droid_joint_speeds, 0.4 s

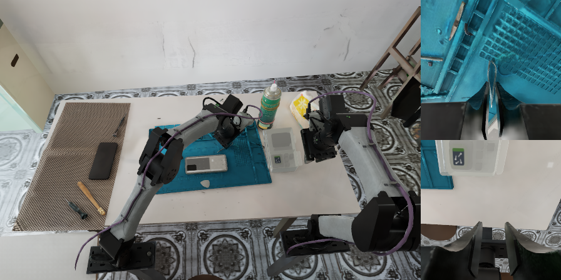R joints -4 70 61 -62 -2 -5, 227 -323 161, 32 1 -95, 4 -100 0, 33. L joints -43 144 123 -47 7 15, 394 -66 20, 20 -34 -92, -86 -51 0, 8. Camera -172 34 906, 56 -3 -83, -8 -100 -1

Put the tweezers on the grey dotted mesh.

[0.00, 0.00, 0.00, 0.00, 0.00, 0.00, 0.62, 0.01, -0.26, -0.03, -0.09, -0.01, -0.01, 1.00]
